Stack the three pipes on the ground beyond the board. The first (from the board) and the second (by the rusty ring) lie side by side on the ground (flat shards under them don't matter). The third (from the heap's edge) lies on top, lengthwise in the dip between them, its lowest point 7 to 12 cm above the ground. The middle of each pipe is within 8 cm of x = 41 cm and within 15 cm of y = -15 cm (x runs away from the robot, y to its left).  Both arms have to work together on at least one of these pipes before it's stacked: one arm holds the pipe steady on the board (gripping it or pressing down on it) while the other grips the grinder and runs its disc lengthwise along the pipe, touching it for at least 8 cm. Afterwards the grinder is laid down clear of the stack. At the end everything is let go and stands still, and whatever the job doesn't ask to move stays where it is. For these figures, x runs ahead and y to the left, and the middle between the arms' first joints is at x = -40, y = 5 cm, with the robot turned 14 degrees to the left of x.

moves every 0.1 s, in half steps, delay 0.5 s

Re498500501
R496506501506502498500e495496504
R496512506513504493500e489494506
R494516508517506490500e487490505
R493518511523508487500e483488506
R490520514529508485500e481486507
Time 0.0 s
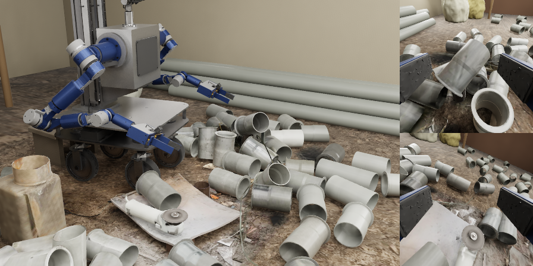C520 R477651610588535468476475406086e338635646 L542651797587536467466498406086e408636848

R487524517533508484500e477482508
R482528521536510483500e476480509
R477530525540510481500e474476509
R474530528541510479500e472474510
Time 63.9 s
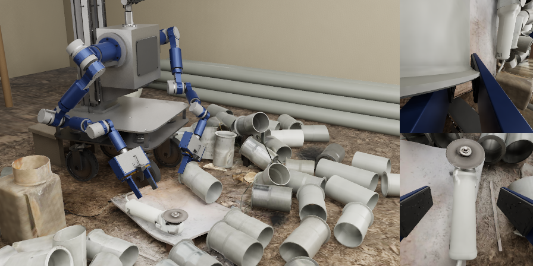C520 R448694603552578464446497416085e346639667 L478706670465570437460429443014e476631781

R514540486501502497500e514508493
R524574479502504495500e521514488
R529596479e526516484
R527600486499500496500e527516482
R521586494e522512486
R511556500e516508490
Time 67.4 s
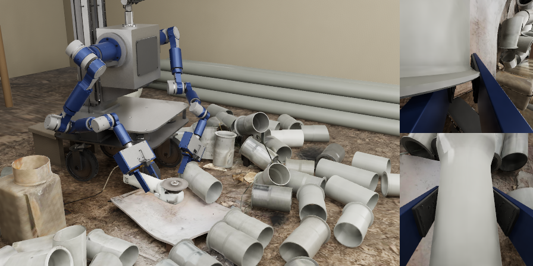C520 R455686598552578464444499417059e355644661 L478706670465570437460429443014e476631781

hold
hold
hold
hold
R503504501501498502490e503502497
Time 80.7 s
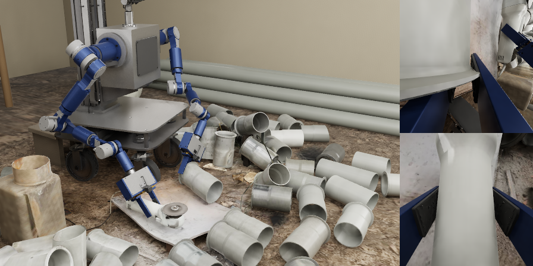C520 R455717603552578465444499417059e350641658 L478707670465570438460429442014e476631781

R500506500
R500508500
R500508500
R501510502
R501506502
R500506500
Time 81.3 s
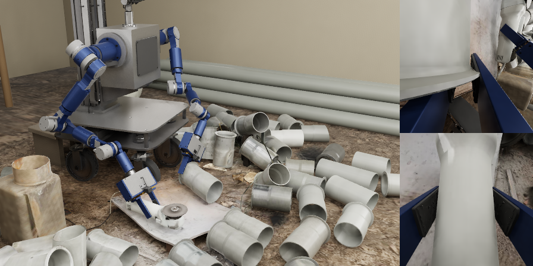C520 R454718603552578465444500417059e350642658 L478707670465570438460429442014e476631781

R500508500
R498506501
R499506503
R501510502
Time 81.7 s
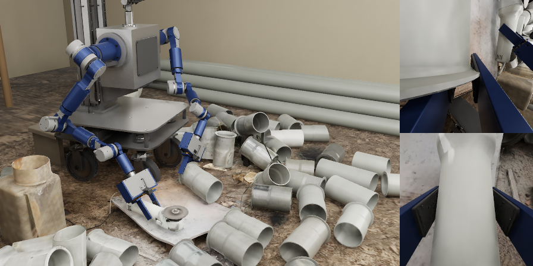C520 R455720603552577464444500417059e350642658 L478707670465570438460429442014e476631781

R500512500
R500500500
R500500500
R505504496
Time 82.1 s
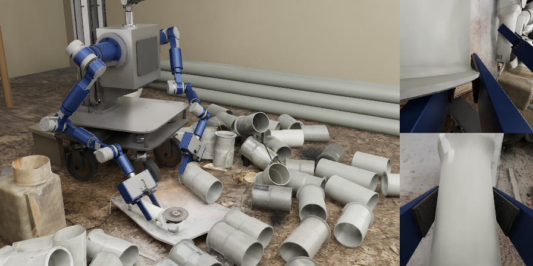C520 R455721603553577464444500417059e350642658 L478706670465570438460429442014e476631781

hold
R506502494
R506502494497498499528
R502502499500500500528
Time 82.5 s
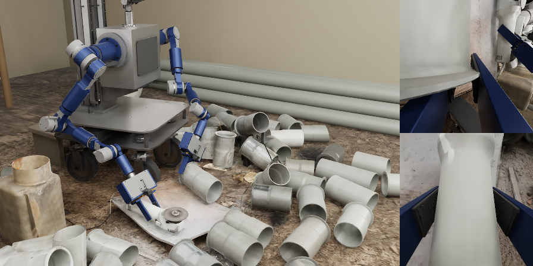C520 R455721603553577464444500417059e350642658 L478706670465570438460429442014e476631781

R500500500500500500517
R500500500500500500500
hold
R498504501
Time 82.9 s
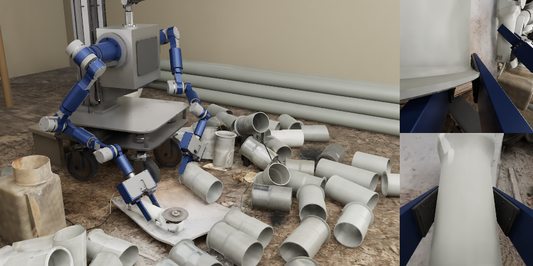C520 R455720603553577464444500417064e350642658 L478706670465570438460429442014e476631781

R495506504
R495506504
R484472510 L500482500499502498490
R473440518 L500462500
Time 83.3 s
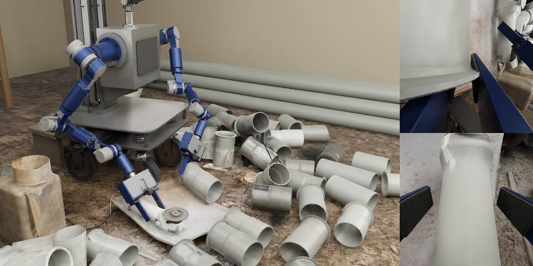C520 R456719602554576464444500417085e350642658 L478706670465570438461429442014e476631781

R476450517 L503470503499502498490
R487472511 L505486509499504498490
R489478506 L507488508499506496490
R489476506 L509488507501506496490
R490476508 L506486506501506496490
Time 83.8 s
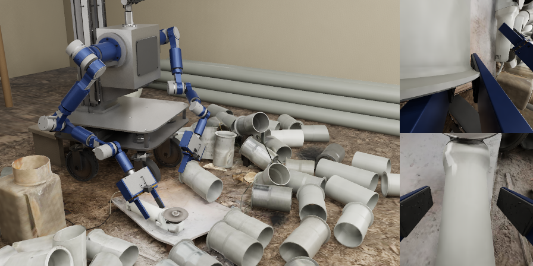C520 R454715603554576464445500417085e348641659 L478704670465570438460429442014e477632782

R490476508 L507486508499506496490
R489476506 L507488508
R492486503 L504492505499502498490
R495484504 L509492507499506496490
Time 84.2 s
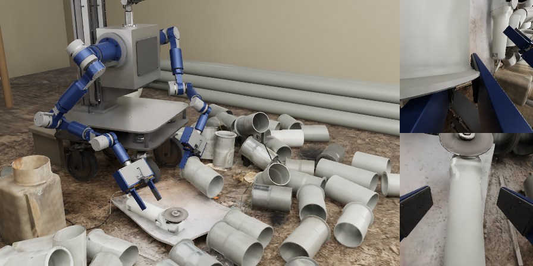C520 R452707605554576464445499417085e344638660 L479700672465571439457430444014e478632784

R493476505 L513490512500510494490
R493474505 L514488514500510494490
R493476505 L514488514498510494490
R493476505 L515488514500510494490
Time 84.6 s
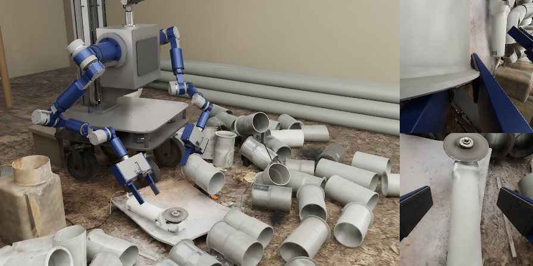C520 R450702606554576464445500417085e341637661 L480697673464571440454430445014e480632785

R493478505 L514490514500510494490
R495482504500500500460 L515488514497512492490
R494488502500500500460 L517486517497512492490
R494490502500500500480 L517486517499512492490
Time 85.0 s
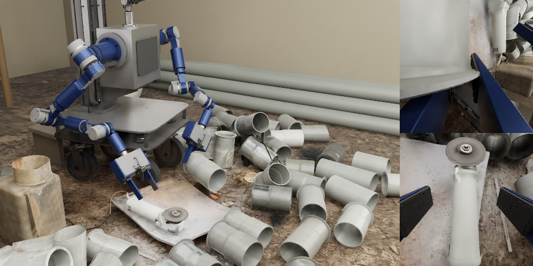C520 R449698607554576464445500417085e340636662 L482695676463572441448432449014e482631786

R496488501501500502493 L517488517499512492490
R497488503 L516486515500512494490
R499494503 L517488517499514492490
L517488517498516488490
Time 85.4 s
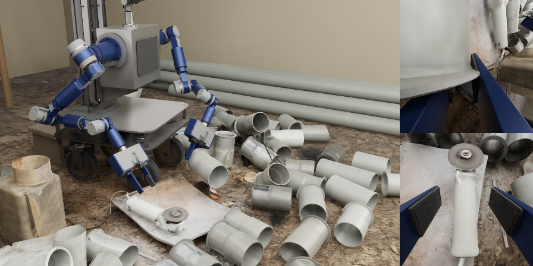C520 R448693608554576464445500417056e338635662 L486692679462574444440434455014e486630787

Re502500512 L517488519498518488490
Re503500514 L513490512497514492490
L514494514499516492490
L517494519499524485490
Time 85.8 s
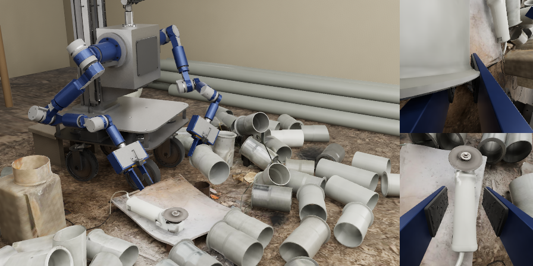C520 R447690609554576464445500417044e338635662 L489690683461576448432438461014e489628789

L515494512498518488490
L513494512499518490490
L516494520497524486490
L514494514498516488490
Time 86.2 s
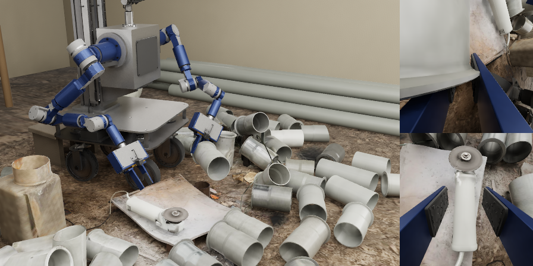C520 R447690609554576464445499417044e338635662 L492688686460577451424442470014e493626789

L514494514498518488490
L517494517497524486490
L514494514499518490490
L510494511499516490490e498498494
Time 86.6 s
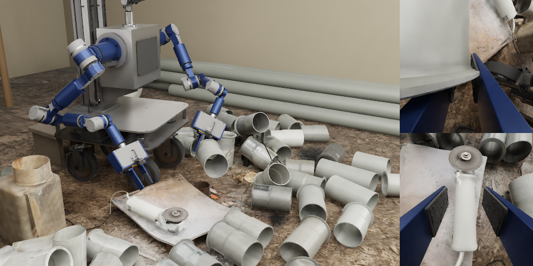C520 R447690609554576464445500417044e338635663 L495687690460581457414450486014e496622789

Re502500512 L514496514498518488490e498498494
Re503500514 L513496512499516490490
L507496508500510494490
L507496508500510494490
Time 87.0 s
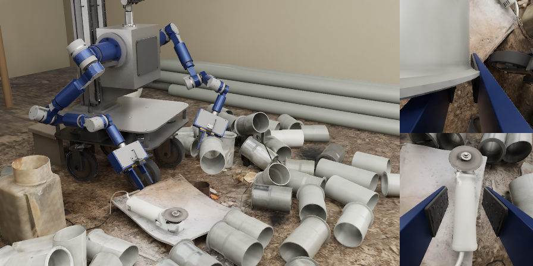C520 R447690609554576464445500417044e338635663 L498685694462584461409458500014e499620789

L510496509499514492490
L510496509497514492490
L507496508497512492490
L507498508500510494490e495504498
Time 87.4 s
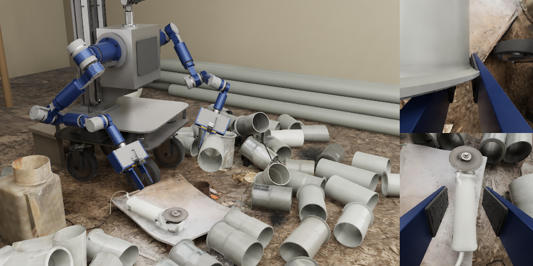C520 R447690609554576464445499417044e339635664 L501685697463586465407465511014e500619789

L507498508500508494490e492504494
L506498506498508494490
L506498506499508496490
L506498506501508496490
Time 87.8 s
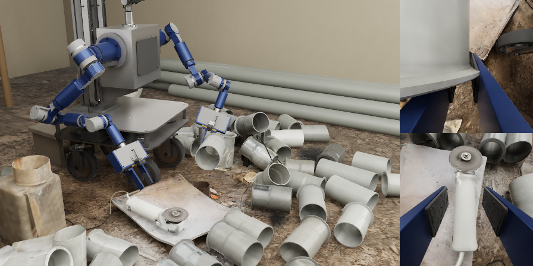C520 R447690609554576464445500417044e339635664 L503684699465588468407470521014e501618789

Re502500512 L506496506500510494490
Re503500514 L506496506498508494490
L506498506498508494490
L506498506501508496490
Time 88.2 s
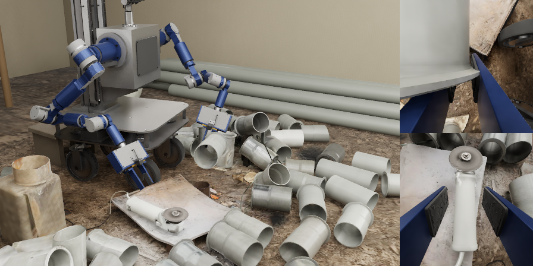C520 R447690609554576464445499417044e339635665 L504683700467589469407475528014e501618789

L506498506501508496490e494504494
L506498506498508494490e490508497
L503498503499506496490
hold
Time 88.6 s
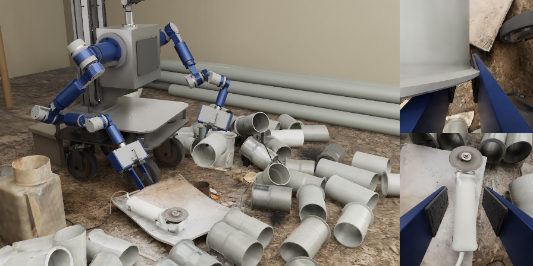C520 R447690609554576464445499417044e340635666 L505683702468590471408479534014e501617789

hold
hold
hold
R505500502499498498500e499500498
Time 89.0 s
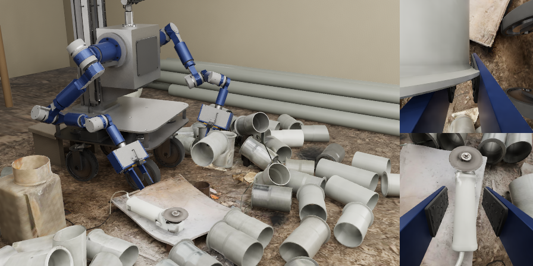C520 R447690609554576464445500417044e340635666 L507682703470591472410482540014e501618789

R524500515502490499500e506508487
R547498532502478499500e520518472
R569494545501466497500e528524460
R583490560503456497500e539528448
R591482571501448496500e550530438
R592474580496440495500e557528429
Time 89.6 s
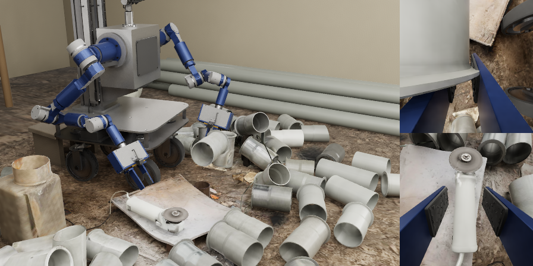C520 R447690608554576464445499416044e340635666 L507682703470591473410482540014e501618789

R587466584494434494500e566526423
R579460584489430493500e570520418
R566458583487428494500e573512414
R550458575485428493500e574502416
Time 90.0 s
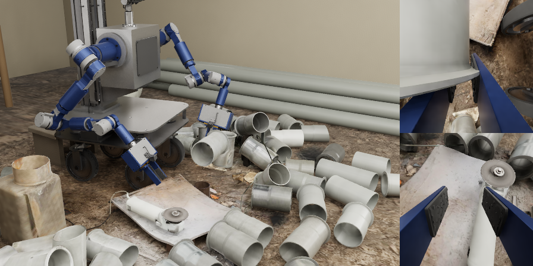C520 R463688620564575483472501404044e347640656 L507682703470591473410482540014e501618789

R534460564482428492500e569494418
R519462553482432492500e565486421
R510462541482438492500e559480428
R498470530482444492500e552478437
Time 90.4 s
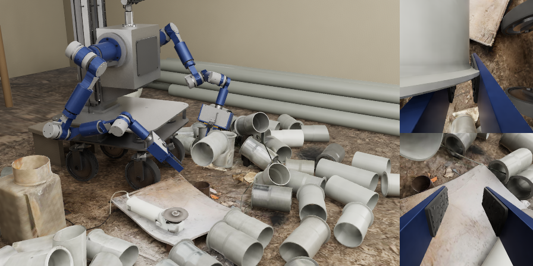C520 R481681639568573512523495403044e361645640 L507682703470591473410482540014e501618789

R494474519485452493500e543476447
R493480511488462496500e536478457
R493484505490474497500e525482470
R494492502495486498500e513490483
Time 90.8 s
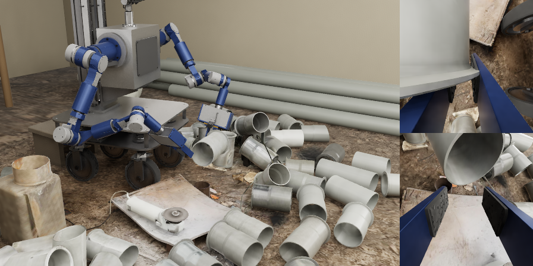C520 R487673653558572537569480430044e375643623 L507682703470591473410482540014e501618789

Re504496494
hold
hold
hold
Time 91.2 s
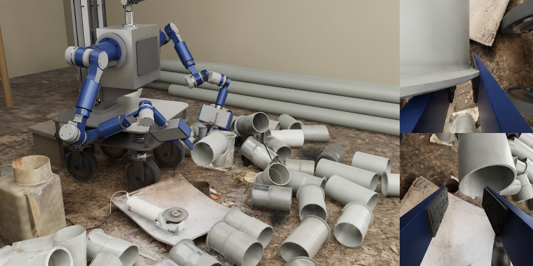C520 R486668657548574547586470459044e384639612 L507682703470591473410482540014e501618789

hold
R517520511502500499500e507508514
R547566543506500498500e520524550
R560600572508498497500e527534575
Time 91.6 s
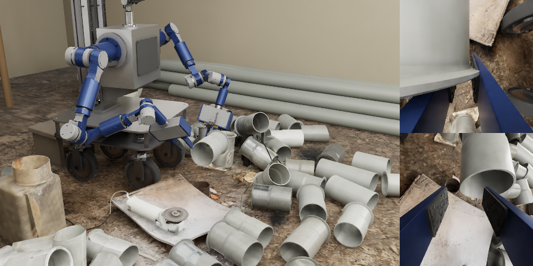C520 R486667657546575548588469463044e385638612 L507682703470591473410482540014e501618789

R541584568504496499500e522526562
R514536533e512510528
R503504509
hold
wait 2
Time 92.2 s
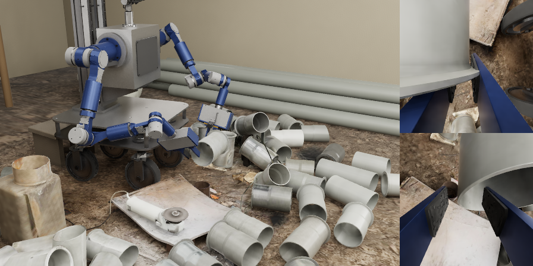C520 R494682666546573551588469464044e388642620 L507682703470591473410482540014e501618789

hold
R500500500500500500460
R499500498500500500460
R500500500500500500480
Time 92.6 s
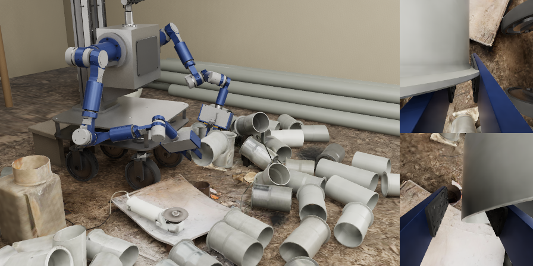C520 R495685669546572551588469464044e390643623 L507682703470591473410482540014e501618789

R498500501503500501489
R498500501503500501489
R500500500500500500489
hold
hold
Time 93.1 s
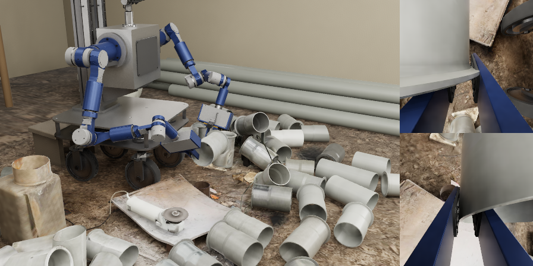C520 R496684669546572551588468465012e390643623 L507682703470591473410482539014e501618789

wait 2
L501500502500500500529
L501500502500500500529
L508480512501496502514
L515460524
L525444536
L532436542
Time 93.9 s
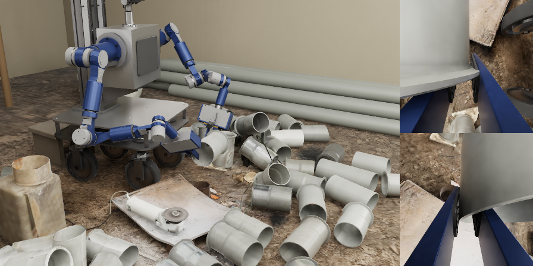C520 R495685669546572552588470464012e390643623 L507682703470591472410483541021e501618789

L527450533
L516466522
L507482513
L501496504
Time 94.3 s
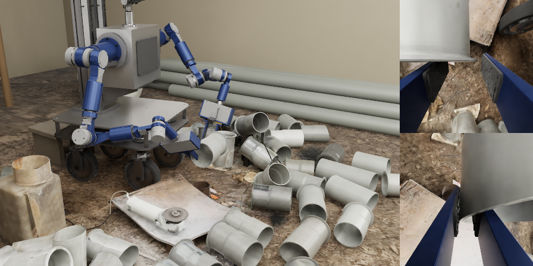C520 R495685669545573552589470464011e390643623 L509676706470591471410483541042e503617791

hold
hold
R508500497503506501490e501502504
R527496486507516502490e505502509
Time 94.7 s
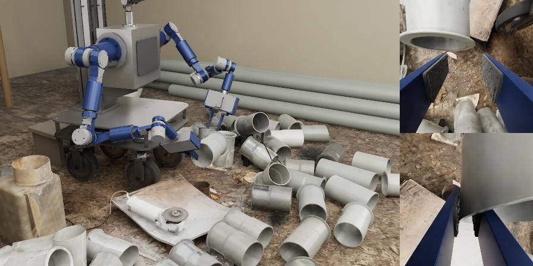C520 R495685669545573552589470464011e390643623 L514666711470591471410484541042e507614795

R552490469515530501490e511504513
R574486452524544502490e516506520
R588484437531556504490e522508526
R595482421538564506490e526508531
R600482405544572505490e531506534
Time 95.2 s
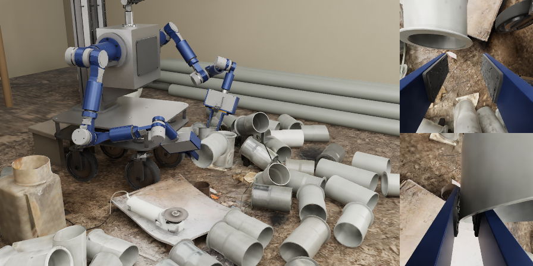C520 R496685668547572551587471461011e390644624 L514665712470591471410483541042e507614795

R594486394550576503490e530506536
R582494386554576502490e531504540
R566504381558574501490e533502539
R551512382559574500490e532502537
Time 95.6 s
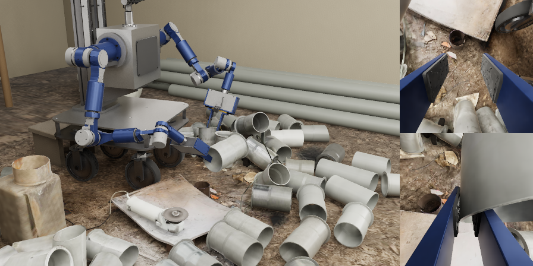C520 R513682656563564544567485427011e394645628 L514665712470591471410483541042e507614795

R536522385559572500490e532500537
R521528397554564498490e530498536
R509534412550558497490e529496532
R502534429544550497490e525496527
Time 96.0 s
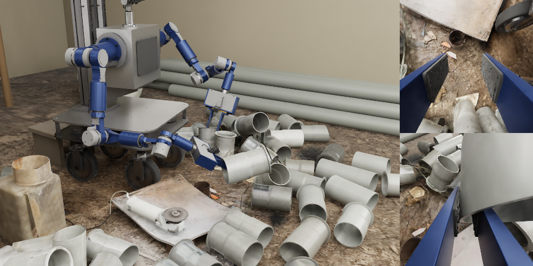C520 R532680633582552525515522404011e401646636 L514665712470591471410483541042e507614795

R498532446535540498490e520496520
R495526463527528499490e514496516
R495516480515516499490e508498510
R498506494504506499490e501500504
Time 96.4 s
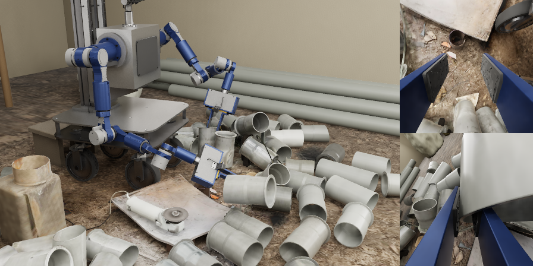C520 R539685609589546500469561427011e407646643 L514665712470591471410483541042e507614795

hold
hold
hold
hold
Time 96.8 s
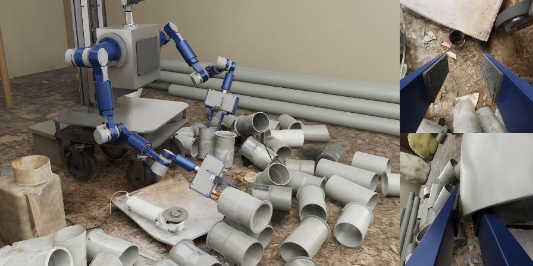C520 R538691598588546487453576455011e411645648 L514665712470591471410483541042e507614795

R500504500
R499508498
R499508498
R500508500
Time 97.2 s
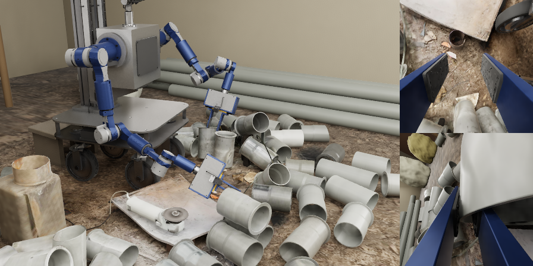C520 R538692598588546486453577457012e411645648 L514665712470591471410483541042e507614795

R500508500
R497508499
R497508499
R499508498
R500510500
